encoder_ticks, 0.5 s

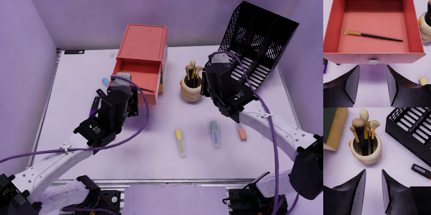R joints 33 79 62 -12 26 17, 376 -136 210, 89 6 -45, 5 -100 -5, 26. L joints -40 59 46 -10 -29 -13, 303 153 223, 93 -13 -34, -14 -99 1, 44. Camera -184 20 942, 53 2 -85, -1 -100 -3
2419,2946,2750,1908,2338,2242,26,1595,2715,2570,1932,1718,1904,44

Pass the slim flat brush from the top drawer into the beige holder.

2425,2927,2756,1892,2337,2249,26,1578,2720,2589,1881,1706,1890,45
